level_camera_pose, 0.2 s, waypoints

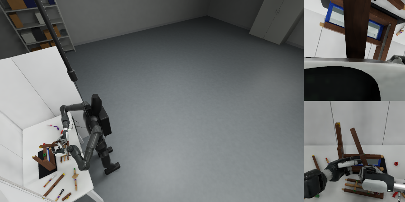R -1039 1499 802, -72 28 -63, 69 28 -67, 21, tips -58 132 172, -53 176 166, -41 122 106, -58 127 97, -85 124 93. L -1029 1463 762, -66 -17 73, -70 51 -50, 74, tips -4 105 189, -5 199 181, 5 124 115, 24 130 113, 45 130 116. Camera 1692, 0 72 70, 100 0 0
R240875451428528437569528433021t500500500i500500500m500500500r500500500l500500500 L243866440434483573430551450074t500500500i500500500m500500500r500500500l500500500

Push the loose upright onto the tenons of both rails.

R240875451428528437569528433000 L241866442435484574430551450080
